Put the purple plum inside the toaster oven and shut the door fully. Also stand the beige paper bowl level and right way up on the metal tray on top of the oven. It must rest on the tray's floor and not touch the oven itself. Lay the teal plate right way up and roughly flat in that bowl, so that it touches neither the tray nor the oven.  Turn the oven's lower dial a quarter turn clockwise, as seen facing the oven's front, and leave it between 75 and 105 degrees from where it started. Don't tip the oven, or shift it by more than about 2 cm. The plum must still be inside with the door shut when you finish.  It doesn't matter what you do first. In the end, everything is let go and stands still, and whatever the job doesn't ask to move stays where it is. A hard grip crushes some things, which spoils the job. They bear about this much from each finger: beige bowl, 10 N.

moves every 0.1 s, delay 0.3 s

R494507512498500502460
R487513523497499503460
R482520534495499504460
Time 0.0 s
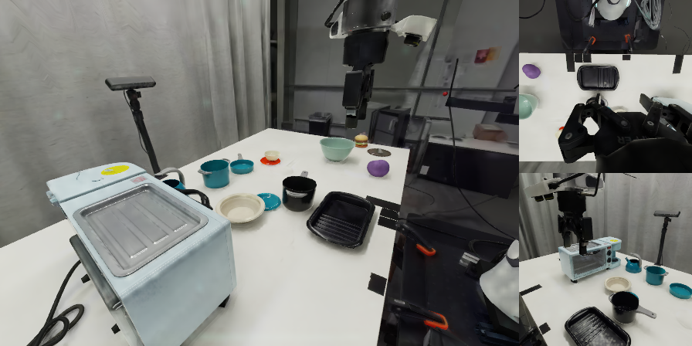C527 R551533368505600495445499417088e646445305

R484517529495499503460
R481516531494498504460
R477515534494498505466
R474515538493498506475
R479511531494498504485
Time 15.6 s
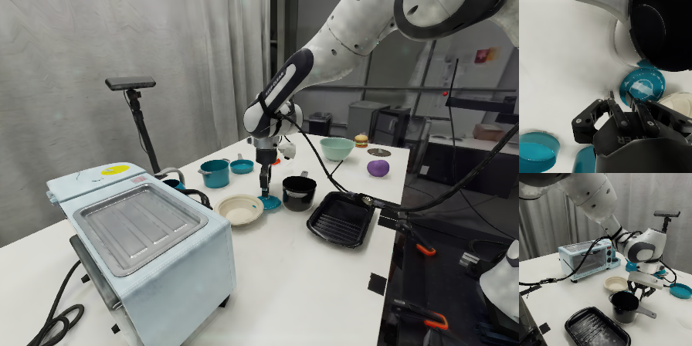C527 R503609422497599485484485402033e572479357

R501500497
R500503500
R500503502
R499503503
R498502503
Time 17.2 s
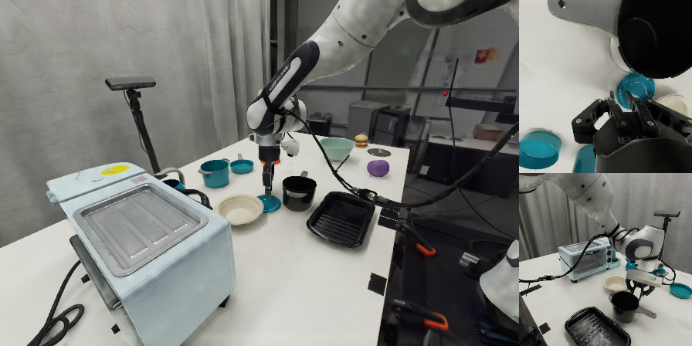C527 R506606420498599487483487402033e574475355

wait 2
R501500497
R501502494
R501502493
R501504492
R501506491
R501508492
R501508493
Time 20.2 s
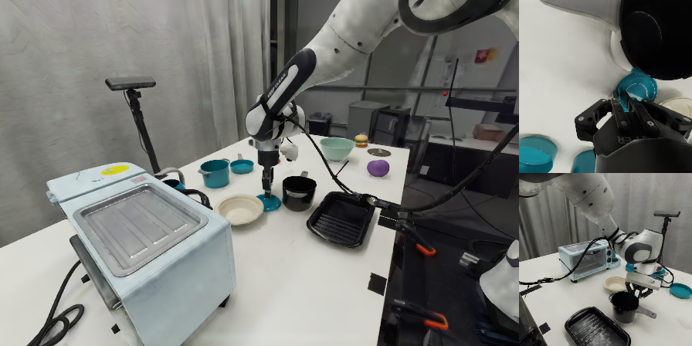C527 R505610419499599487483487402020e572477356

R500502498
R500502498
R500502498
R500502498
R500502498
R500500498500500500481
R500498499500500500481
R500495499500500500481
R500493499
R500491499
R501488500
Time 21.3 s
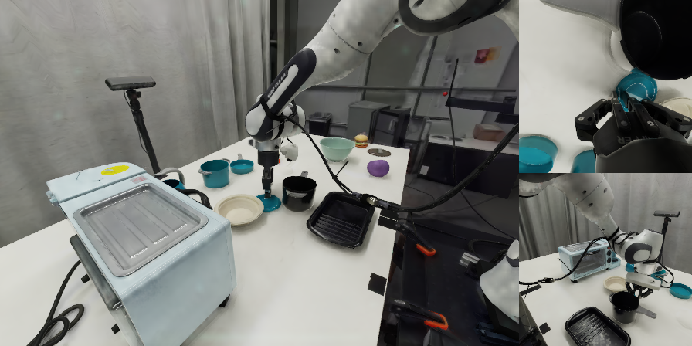C527 R505609419499599487484487402019e572477356

R501489500
R501489499
R501489499
R501490499
R501490499
R502490499
R502491498
R502493498
R503496498
R503498498
R503500499
R503501499
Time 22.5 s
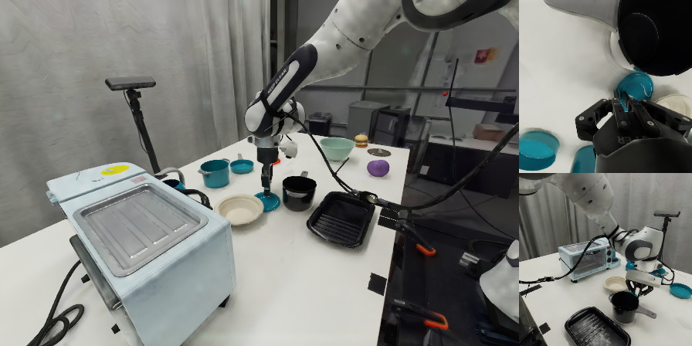C527 R504607420499599487484487402017e573476355

R503501499
R503501500
hold
hold
hold
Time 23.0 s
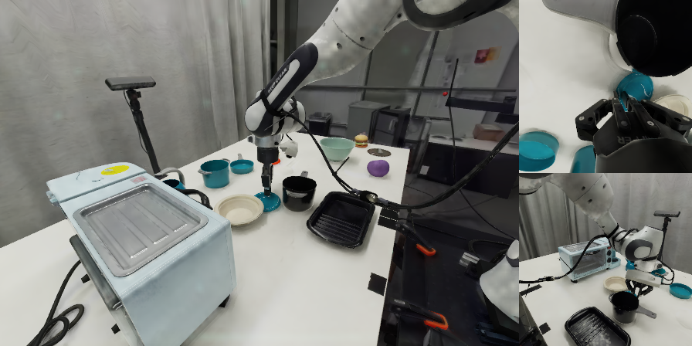C527 R505607419499599486483486402017e573476355

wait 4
R500499503498500501490
R500497505495500501490
R501495507493500502490
R499493509491500503490
R495492509490500504490
R492493509489500504490
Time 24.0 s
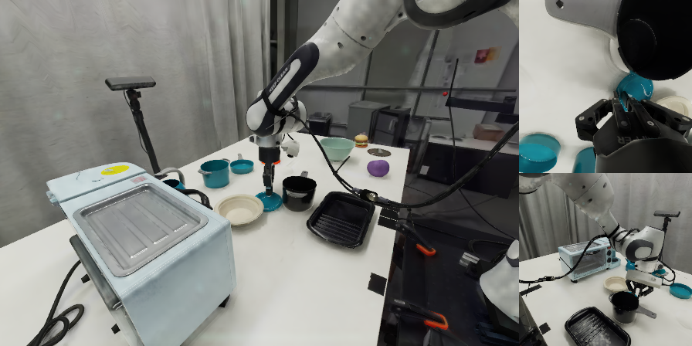C527 R506607420499599486483486403017e574475355

R490495508489499504490
R489497509489499505490
R488500509489499505490
R488502510489500505490
R487504508492500504490
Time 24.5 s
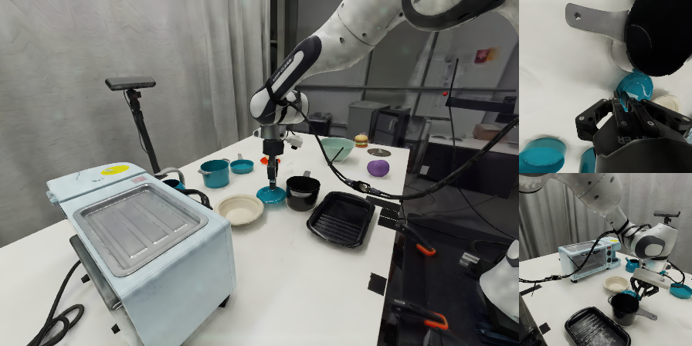C527 R510602423499597476482476404017e577476360

R486505506494500504490
R485506503496499503490
R485506501496499503490
R485506500497499503490
R486506501497500503490
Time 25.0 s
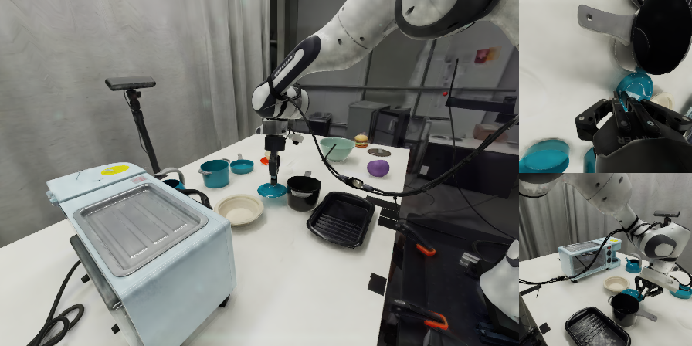C527 R511601425497595469482469407017e578478364

R488505502498500503490
R492503504
R495500504
R498498502
R499497500
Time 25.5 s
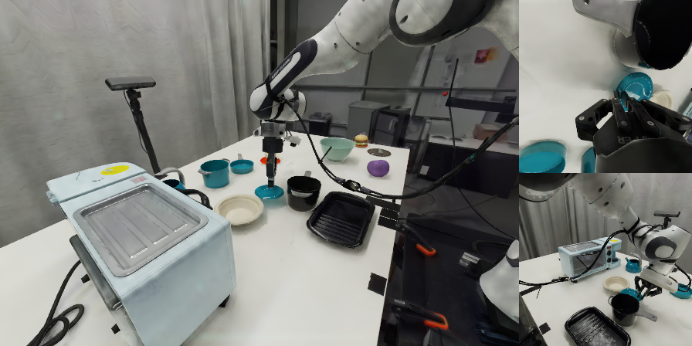C527 R508602425495594467483466407017e577481365

R500498499
R501499498
R501499498
R502499498
R502499499
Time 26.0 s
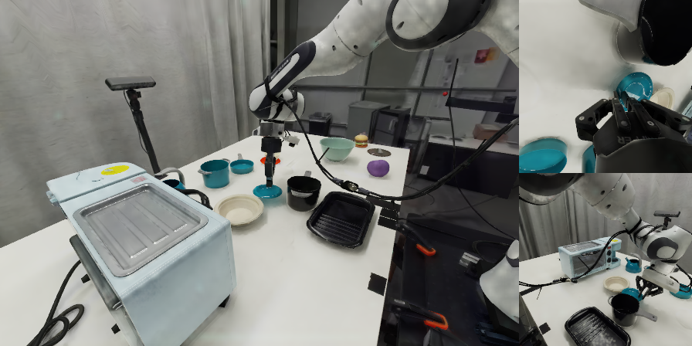C527 R507602426494594466484466407017e576482366

R502499499
R502499499
R502499499
R502499499
R502499499
R502499499
R502499499
R502499499
R502499499
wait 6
R498488502
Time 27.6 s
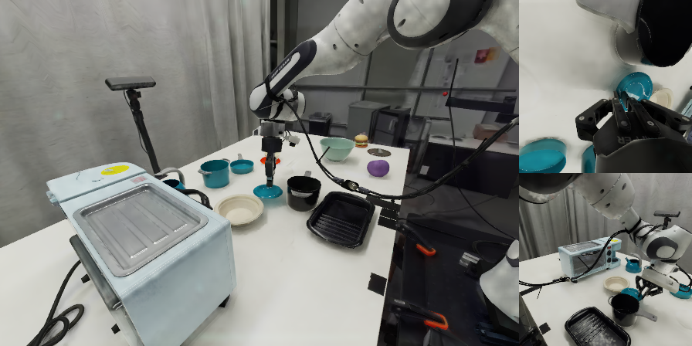C527 R507602425494594466484466407017e577481365

R497475502
R491466498
R486461492502500499490
R478472482504500498490
R471485472506500496490
R477496474505499496490
R476503472507499496490
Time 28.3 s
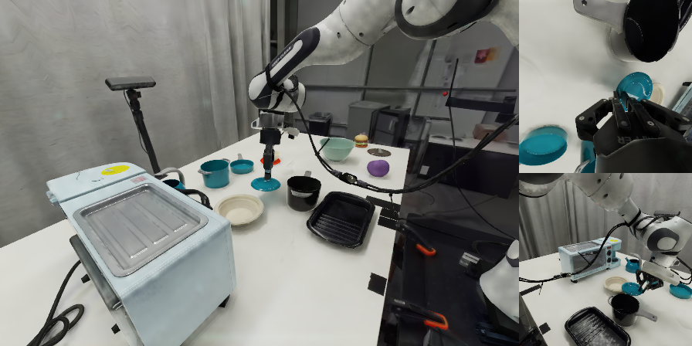C527 R504593425492594467484466407017e578478363

R475506474508500497490
R482505481507501498490
R479503478507501498490
R478502478507500498490
R480501481507500498490
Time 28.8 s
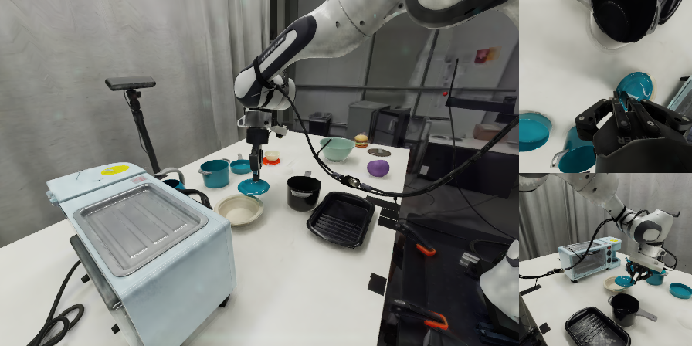C527 R494590414495596472484472405017e575475357

R481504482507500498490
R484507485506500498490
R487509488505501498490
R489509492505501499490
R492510497504500499490
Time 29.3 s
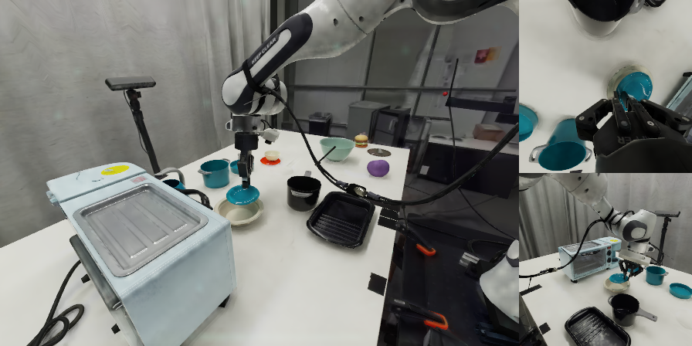C527 R487591407496597478484477404017e572474352

R495512500503500499490
R496514502
R496515504
R495517504
R495517504
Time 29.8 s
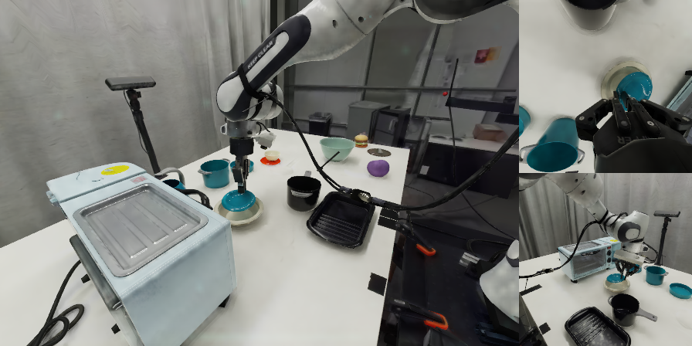C527 R484593402497598481484480403017e571474350

R495514503
R494511503
R494508503
R494506503
R494506503
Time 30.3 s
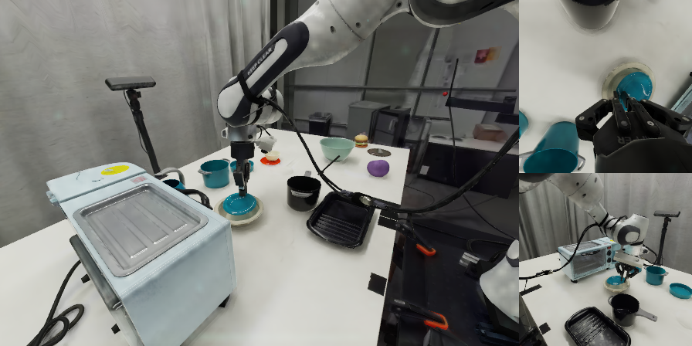C527 R484596402497598481483481403017e570475350

R494506503
R494506503
R495505502
R496503503
R496500503
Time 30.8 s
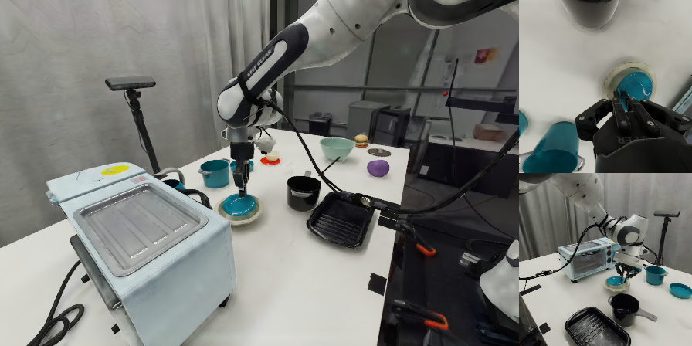C527 R484597402497598482483482403017e570476350

R497499502
R498499501
hold
hold
hold
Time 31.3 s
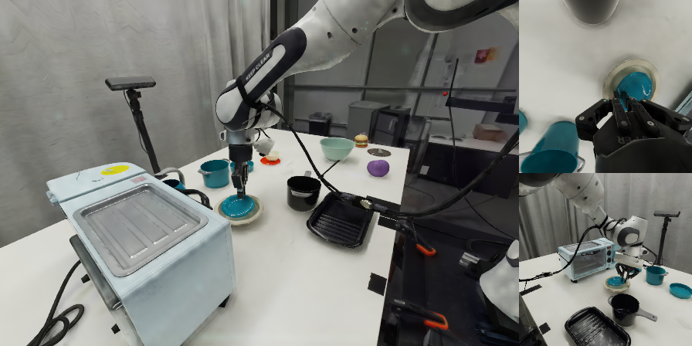C527 R482598403497598483483483403017e569477351

R502499499
R502499499
R502499499
R502499499
hold
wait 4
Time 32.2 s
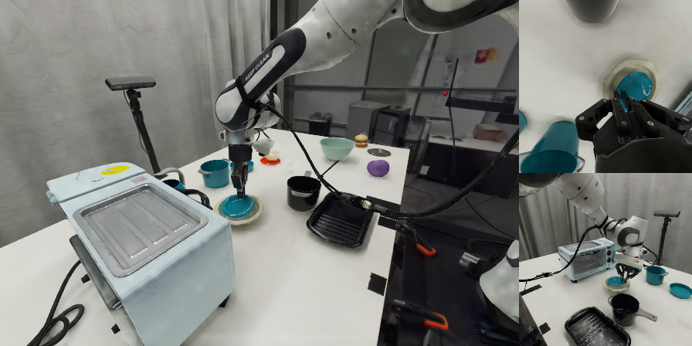C527 R482598403497598483483483403017e569477351

R500502500
R500505500
R500505500
R500508500
R500511500
R500511500
R499512500
R498512501
R497511501
R496509502
R495506502
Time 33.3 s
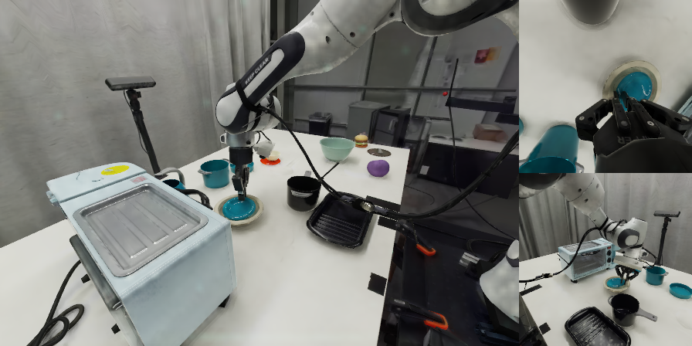C527 R483601402499598482483482403017e568478351

R495505503
R494504503
R495504503
R495504502
R497503500
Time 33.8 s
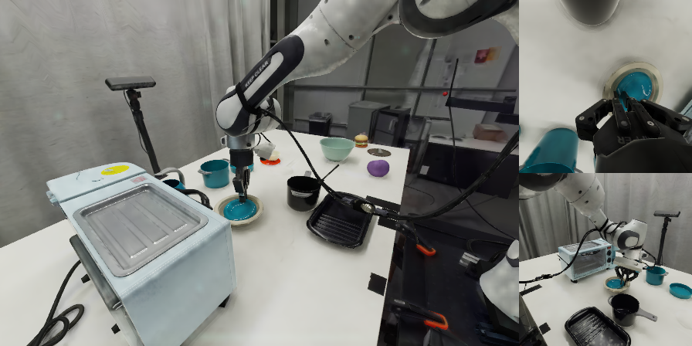C527 R484602402499598482483482403017e568479351

R498502500
R498502500
hold
hold
R499501500500500501514
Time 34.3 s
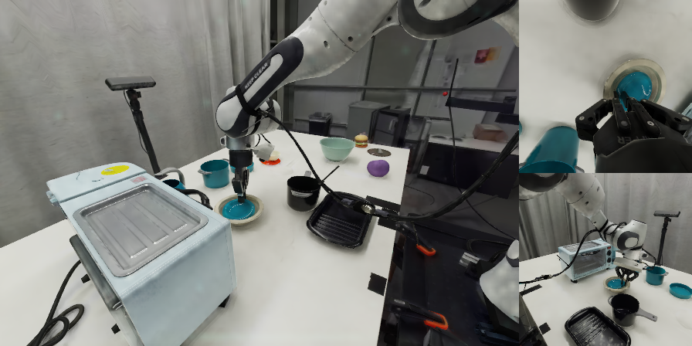C527 R483603403498599483483483403017e568479351

R500501500500500501507
R500501500500500500507
hold
R501499499
R500497499
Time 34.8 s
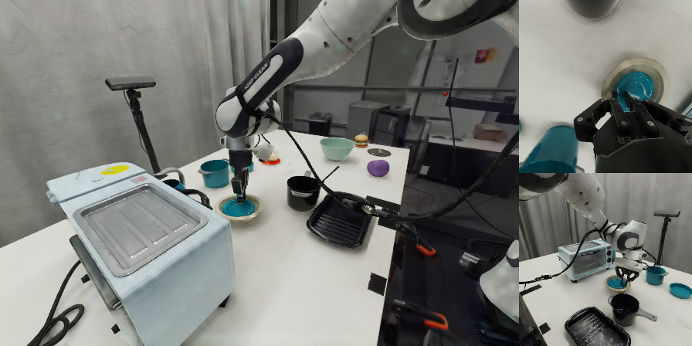C527 R482603403497599483483483403024e568479351

R500496500
R500497499
R501497499
R502498499
R502498499
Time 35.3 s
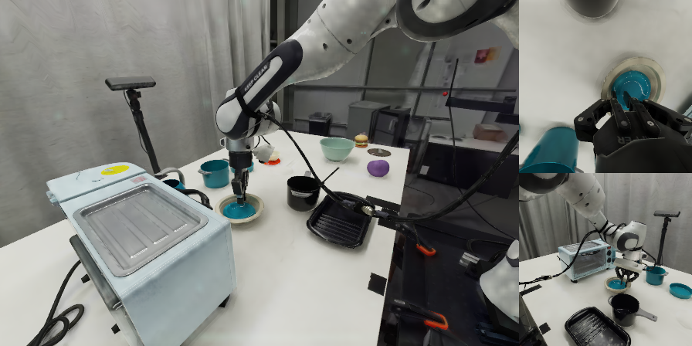C527 R482604403497599483483483403023e567480351

R502498498
R502498498
R502498498
R502498499
R502498499
R501498499
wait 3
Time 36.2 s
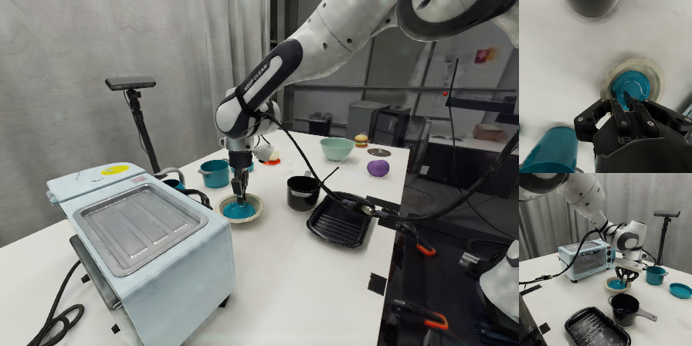C527 R482603403498599483483483403023e567480351

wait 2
R501489499
R501477498
R502468500497500501500
R503463502494501502500
R504472507489502503505
R505483513484502504505
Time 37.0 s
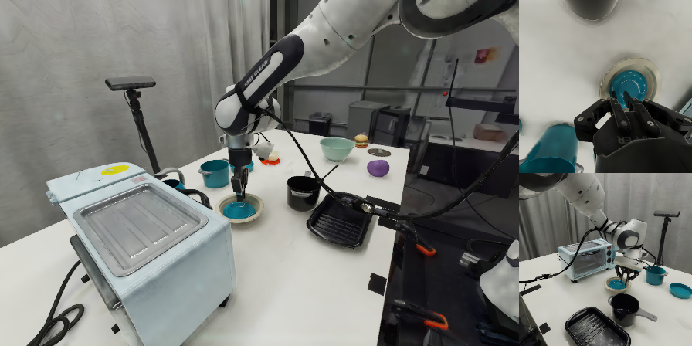C527 R482600402497598482483482403023e568478351

R504494517481502505500
R502502519480503505500
R498507521480503505500
R495510521480502505500
R494510521480502506500
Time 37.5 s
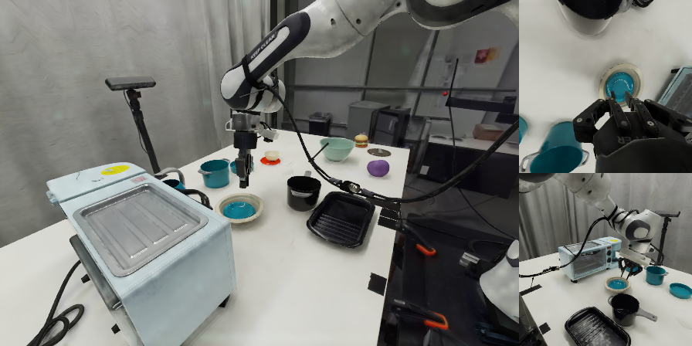C527 R486589404494594467482466408028e573477356

R493510522480503506500
R494509523480503506500
R494509523480503505500
R493515521483503505500
R492521518486502504500
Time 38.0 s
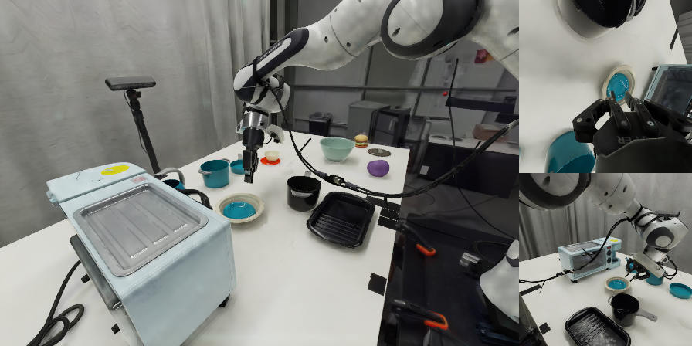C527 R489589409488583446481444419028e575486367

R491523514490502503500
R490522509495502501500
R490520506498502500500
R491517504
R492515502
